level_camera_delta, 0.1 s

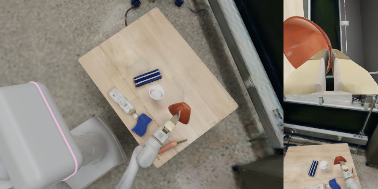R 182 1253 106, 67 -9 74, -8 -100 -6, 5. Camera 1394, 0 98 18, 100 0 0

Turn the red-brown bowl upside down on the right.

R502514497510501494495
